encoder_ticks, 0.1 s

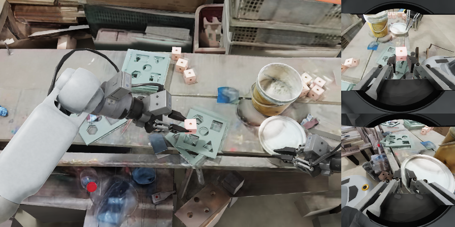R joints -62 11 7 104 49 -3 -39, 437 -230 36, 41 72 -55, 88 -48 3, 13. L joints 6 -49 25 -86 -31 22 68, 501 14 109, -4 -81 -59, -100 5 0, 29. Camera 107 79 860, 50 -3 -87, -7 -100 0
1338,2175,2129,3227,2600,2009,1602,13,2112,1489,2331,1074,1698,2301,2816,29

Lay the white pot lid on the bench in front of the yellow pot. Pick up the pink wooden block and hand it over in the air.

1350,2204,2117,3205,2576,2006,1594,6,2065,1384,2380,1138,1724,2265,2876,18
